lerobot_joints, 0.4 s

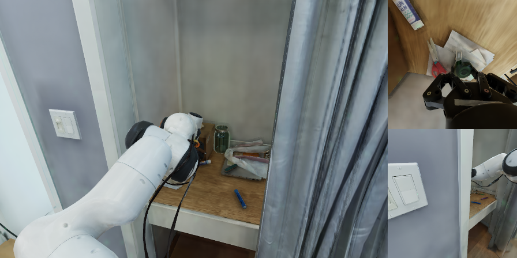R joints 2 65 30 -62 -9 119 -100, 680 323 43, -18 29 -94, -85 -53 0, 55. Camera -82 -344 761, 74 52 -42, 57 -82 -2
{"j1.pos": 2.2, "j2.pos": 65.4, "j3.pos": 29.6, "j4.pos": -62.3, "j5.pos": -9.0, "j6.pos": 119.1, "j7.pos": -100.0, "grip.pos": 62}

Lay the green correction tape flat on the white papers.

{"j1.pos": 2.2, "j2.pos": 65.4, "j3.pos": 29.6, "j4.pos": -62.3, "j5.pos": -8.7, "j6.pos": 119.1, "j7.pos": -100.0, "grip.pos": 22}
